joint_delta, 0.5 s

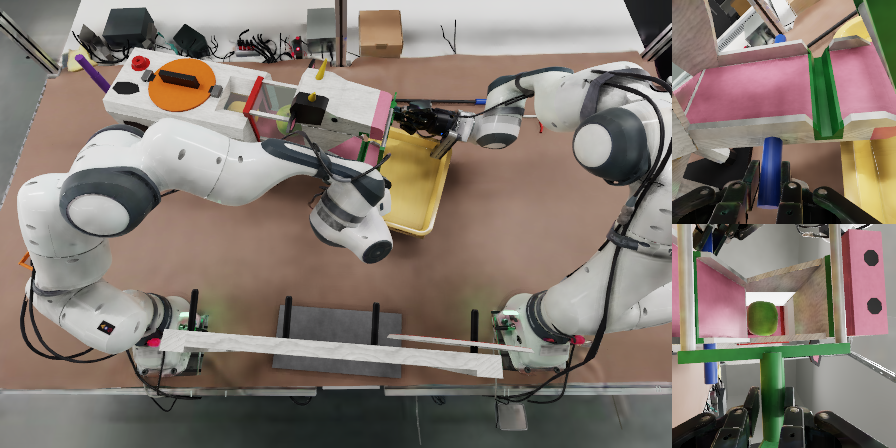R joints 8 31 4 -120 110 88 116, 547 -144 252, 10 97 21, -3 -21 98, 21. L joints -29 35 -50 -111 88 94 -90, 387 18 181, 80 23 -55, -17 -80 -58, 18. Camera -85 10 1040, 35 2 -94, 0 -100 -2

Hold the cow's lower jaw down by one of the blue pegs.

R508509525525517531505479 L502523510501497504513482
